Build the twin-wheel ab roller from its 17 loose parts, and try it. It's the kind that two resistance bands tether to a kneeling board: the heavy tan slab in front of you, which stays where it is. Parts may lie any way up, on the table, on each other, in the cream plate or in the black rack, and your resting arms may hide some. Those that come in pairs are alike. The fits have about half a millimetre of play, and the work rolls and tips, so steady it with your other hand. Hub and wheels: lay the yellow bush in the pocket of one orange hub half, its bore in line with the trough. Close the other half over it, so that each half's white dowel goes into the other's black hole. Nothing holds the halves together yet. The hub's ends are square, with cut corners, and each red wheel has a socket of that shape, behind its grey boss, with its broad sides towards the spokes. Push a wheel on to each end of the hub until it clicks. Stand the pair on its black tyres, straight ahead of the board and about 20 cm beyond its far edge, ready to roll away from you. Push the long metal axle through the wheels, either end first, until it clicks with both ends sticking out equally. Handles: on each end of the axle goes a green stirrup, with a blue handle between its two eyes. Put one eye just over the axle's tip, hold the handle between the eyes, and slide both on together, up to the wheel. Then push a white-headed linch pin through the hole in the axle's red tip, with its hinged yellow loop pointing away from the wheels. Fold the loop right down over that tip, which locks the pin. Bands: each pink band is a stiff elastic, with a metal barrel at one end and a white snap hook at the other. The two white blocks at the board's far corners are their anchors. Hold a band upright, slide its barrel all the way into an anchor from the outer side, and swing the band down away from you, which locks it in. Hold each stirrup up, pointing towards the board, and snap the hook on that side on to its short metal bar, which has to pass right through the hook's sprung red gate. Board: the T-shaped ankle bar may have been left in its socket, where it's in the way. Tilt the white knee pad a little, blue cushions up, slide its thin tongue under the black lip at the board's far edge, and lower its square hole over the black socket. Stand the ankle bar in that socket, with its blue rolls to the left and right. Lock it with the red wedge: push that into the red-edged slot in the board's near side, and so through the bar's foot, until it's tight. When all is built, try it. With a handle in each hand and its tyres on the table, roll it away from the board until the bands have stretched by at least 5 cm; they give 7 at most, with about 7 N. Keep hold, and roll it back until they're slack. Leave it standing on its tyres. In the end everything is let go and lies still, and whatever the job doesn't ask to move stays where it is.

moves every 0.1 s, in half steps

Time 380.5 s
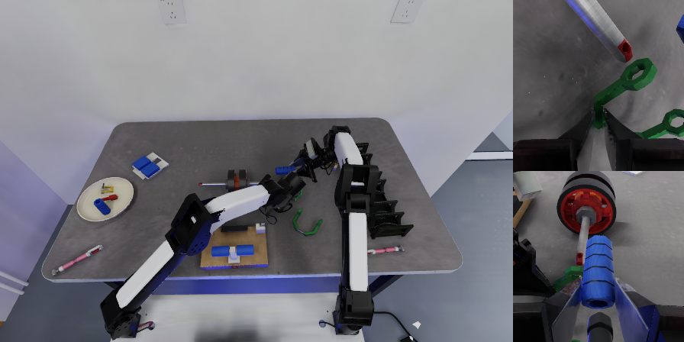C549 R525681407414550493493501600028 L524702390516581556566449555007

R496494501 L500494506
R496494501 L498496507
R496494501 L498496507
R496494501 L500496506
R496494501 L500496506
R496494501 L498496507
R496494501 L498496507
R496494501 L498496507
R496494501 L498496507
R496496501 L498496507
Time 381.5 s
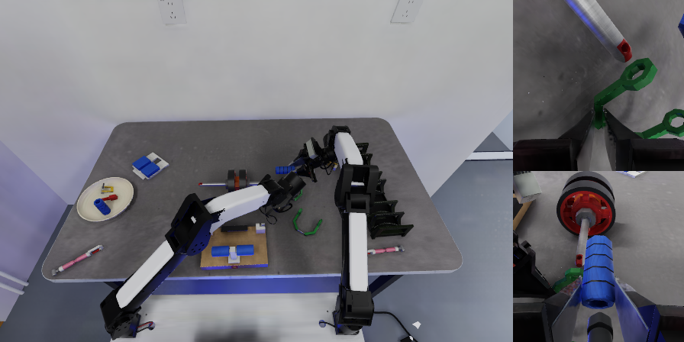C549 R524681407413549494493501600028 L524701390516581556566449555007

L500496506
L499496504
L499496504
L499496503
L499496503
L499498504
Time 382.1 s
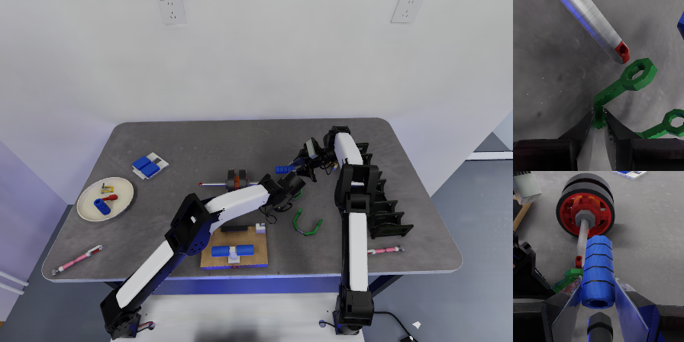C549 R524681407413549494494501600028 L524701390516581556566449555008

hold
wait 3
R507504489 L499500503
R512508479 L498502501
R513508483 L497502499
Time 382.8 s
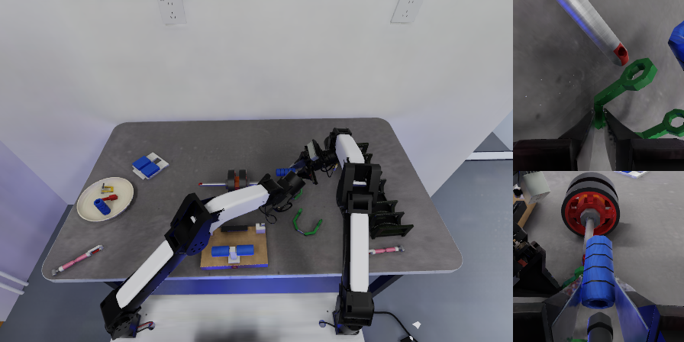C549 R525682404413548494494503600028 L524701390516581557566448555008

R513508487 L493502498
R509508489 L494498500
R509506489 L496498501
R509506489501500497490 L496500499
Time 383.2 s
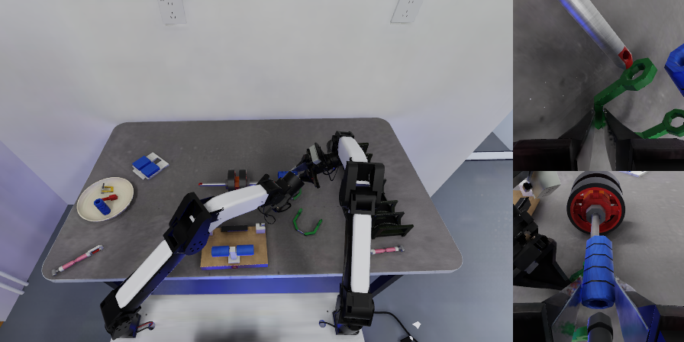C549 R527683402412548494494503600028 L523702391516581557566448555008

R511506488 L495500498
R508506493
R505504496 L496498499
R504504499 L494500500
